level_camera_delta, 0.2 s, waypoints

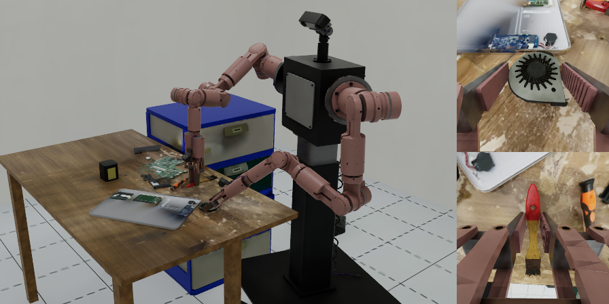R -130 787 1832, -2 100 1, -69 -2 72, 19. L -73 818 1684, -73 63 25, 32 0 95, 66. Camera 842, 0 34 94, 100 0 0

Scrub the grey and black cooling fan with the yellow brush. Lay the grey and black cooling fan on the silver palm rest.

R468445495495528513481 L495471535499495496485
